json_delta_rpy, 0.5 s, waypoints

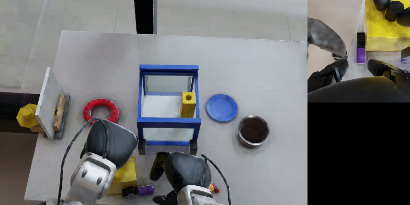R 219 4 45, -10 57 -82, 99 16 -1, 31, tips -16 65 129, -17 103 123, -50 42 51. L 256 84 86, 12 18 -98, 82 -58 -1, 19, tips -6 62 120, -3 91 122, 41 35 57. Camera 6 4 773, 49 1 -87, 1 -100 -1

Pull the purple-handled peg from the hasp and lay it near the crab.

{"right": {"position": {"x": 1.9, "y": 14.0, "z": -20.0}, "rotation": {"roll": 0.0, "pitch": -0.6, "yaw": 0.7}, "grip": 0.36, "thumb": {"thumb_x": 0.0, "thumb_y": 0.1, "thumb_z": 0.0}, "index": {"index_x": 0.1, "index_y": -0.3, "index_z": -0.1}}, "left": {"position": {"x": 0.0, "y": 0.0, "z": -2.0}, "rotation": {"roll": 0.1, "pitch": 1.3, "yaw": -0.2}, "grip": 0.00, "thumb": {"thumb_x": 0.0, "thumb_y": 0.1, "thumb_z": -0.1}, "index": {"index_x": 0.1, "index_y": 0.4, "index_z": 0.1}}}
